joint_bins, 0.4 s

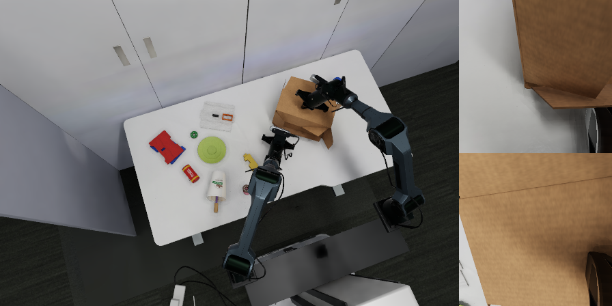R joints 12 134 -103 11 48 51, 499 -164 158, 21 19 -96, -67 -69 -28, 0. L joints -39 156 -88 -3 -32 3, 455 -63 29, 65 -52 -55, -61 -79 1, 0. Camera 48 321 1455, 26 -9 -96, -32 -95 0

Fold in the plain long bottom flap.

128 129 126 129 130 127 0 120 113 174 129 94 110 0
